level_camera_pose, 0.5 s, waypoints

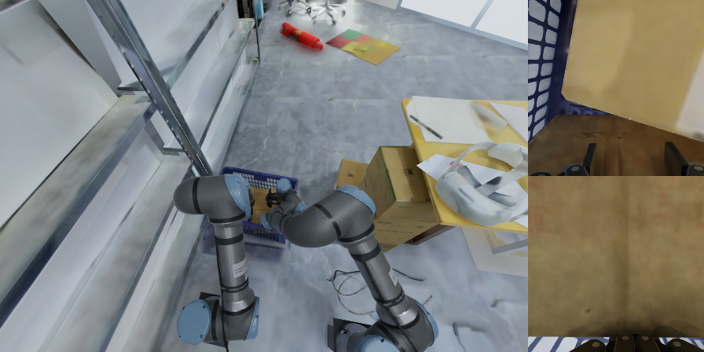R 25 1179 503, 1 100 0, 6 0 100, 0. L -176 1182 515, 3 100 0, 6 0 100, 61. Camera 1328, -7 84 54, 100 8 0
R506795376501600500506500600000 L456796379503600500506500600061

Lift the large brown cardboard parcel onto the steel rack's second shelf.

R504774376496600501506500600000 L458775378506600500506500600062
